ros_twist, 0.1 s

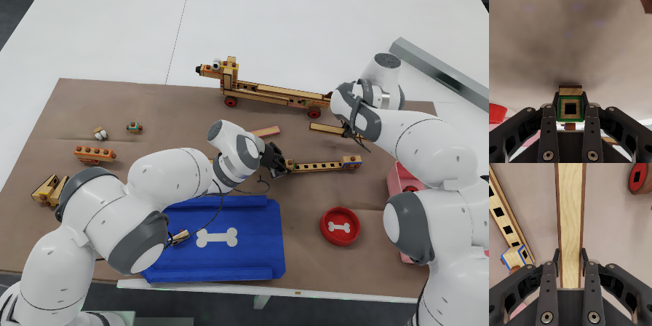R 688 -339 83, 6 3 -100, 99 -12 6, 31. L 559 -136 24, 11 -70 -71, 99 16 0, 32. Camera 0 -1 975, 51 1 -86, 6 -100 2

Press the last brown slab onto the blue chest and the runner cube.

right_twist: {linear: {x: -0.111, y: 0.086, z: 0.035}, angular: {x: 0.01, y: -0.21, z: 0.25}}
right_gripper: {position: 0.000}
left_twist: {linear: {x: 0.000, y: 0.000, z: 0.000}, angular: {x: 0.00, y: 0.00, z: 0.00}}
left_gripper: {position: 0.000}
